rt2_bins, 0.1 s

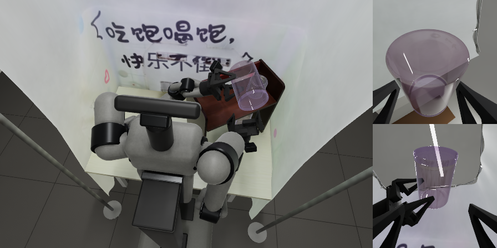R 243 -253 414, 17 14 98, 21 -97 10, 89. L 291 -197 527, -10 -87 48, -15 49 86, 80. Camera -276 -96 1112, 54 7 -84, 14 -99 0

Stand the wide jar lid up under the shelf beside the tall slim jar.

0 128 128 130 128 126 128 0 128 127 129 127 132 127 73
